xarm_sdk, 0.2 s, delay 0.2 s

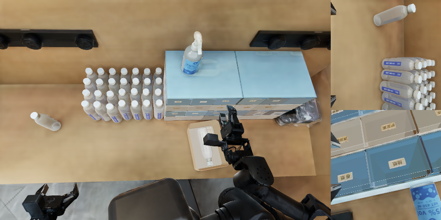R 324 -405 280, 93 -27 -27, 19 -28 94, 55. L 254 327 213, 78 -22 -58, -27 -96 -1, 107. Camera 158 -38 1029, 31 -14 -94, -30 -95 4
right.set_servo_cartesian([324.2, -405.5, 279.8, 106.0, -12.0, 70.5])
right.set_gripper_position(442)
left.set_servo_cartesian([254.5, 327.3, 212.6, -178.8, -54.3, -16.8])
left.set_gripper_position(850)

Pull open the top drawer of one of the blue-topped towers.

right.set_servo_cartesian([339.0, -416.9, 286.5, 99.7, 0.4, 73.8])
right.set_gripper_position(440)
